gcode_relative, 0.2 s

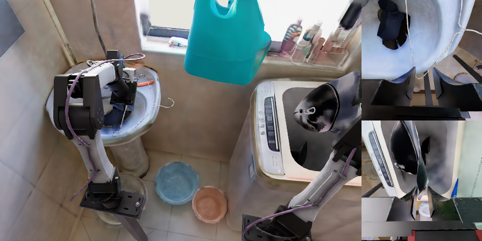R 373 -459 739, 42 1 -91, -6 -100 -4, 24. L 359 331 552, 34 -3 -94, 4 -100 5, 41. Camera -200 -7 1288, 58 12 -80, 19 -98 0

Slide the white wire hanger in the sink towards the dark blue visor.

T1 G91 G1 X-0.2 Y0.1 Z-0.5 A0.0 B0.0 C0.0 S0.0
T2 G91 G1 X2.7 Y9.1 Z-7.8 A0.1 B0.8 C0.0 S40.5
